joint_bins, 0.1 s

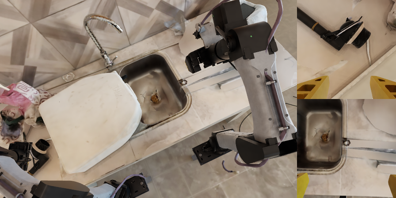R joints -12 77 97 -83 -6 -10, 277 -270 316, 47 2 -88, 0 -100 -2, 94. L joints 44 94 85 -57 0 -20, 278 500 195, 28 29 -91, 88 -46 13, 45. Camera 5 -7 845, 38 -4 -92, -40 -91 -13

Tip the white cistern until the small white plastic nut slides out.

128 128 128 128 128 128 255 121 121 121 129 127 135 125
